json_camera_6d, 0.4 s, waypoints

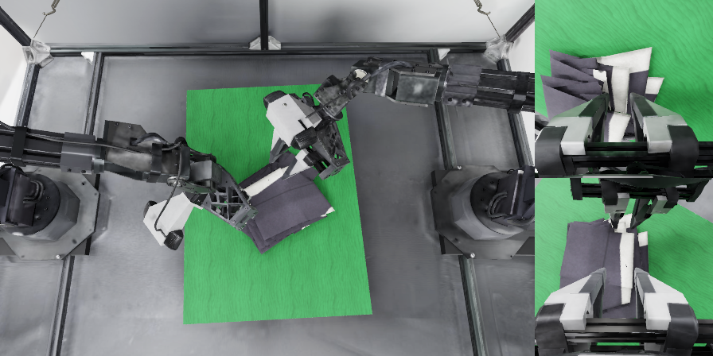R 22 -20 633, -52 57 63, -56 -79 25, 31. L -58 48 687, 32 30 90, -65 -62 44, 23. Camera 799, 0 -29 -96
{"right": {"position": [0.022, -0.020, 0.633], "rotation": [-0.644, 0.226, -0.731, -0.563, -0.787, 0.252], "gripper": 0.031}, "left": {"position": [-0.058, 0.048, 0.687], "rotation": [-0.687, 0.726, -0.001, -0.652, -0.616, 0.442], "gripper": 0.023}}

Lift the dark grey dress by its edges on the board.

{"right": {"position": [0.008, -0.012, 0.655], "rotation": [-0.668, 0.177, -0.723, -0.543, -0.781, 0.310], "gripper": 0.031}, "left": {"position": [-0.062, 0.044, 0.693], "rotation": [-0.685, 0.728, 0.000, -0.653, -0.615, 0.442], "gripper": 0.023}}
